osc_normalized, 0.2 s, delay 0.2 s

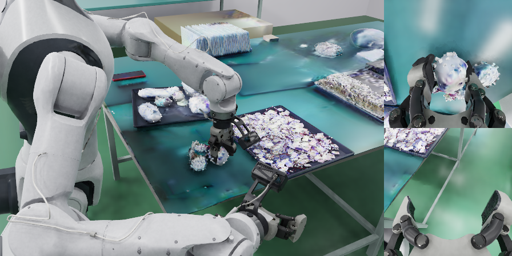R 383 -495 124, 85 39 -34, 42 -91 0, 121. L 422 -144 34, -1 -7 -100, -93 -35 3, 46. Camera -28 -928 690, 35 78 -52, 91 -40 0

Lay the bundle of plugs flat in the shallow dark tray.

[0.000, 0.000, 0.000, 0.000, 0.000, 0.000, -1.00, 0.000, 0.004, 0.218, 0.000, 0.000, 0.000, 0.99]
